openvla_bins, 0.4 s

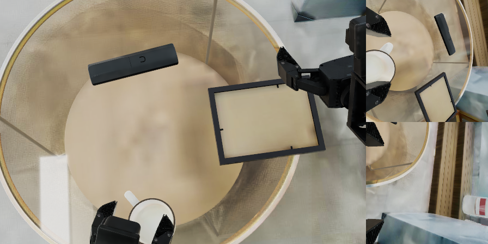R 213 -143 826, -24 -60 76, 96 -27 8, 82. L -70 146 777, 16 -44 88, 97 26 -5, 44. Camera 920, 0 -26 -97

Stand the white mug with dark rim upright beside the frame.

128 128 128 128 128 128 255 146 143 129 120 130 139 106
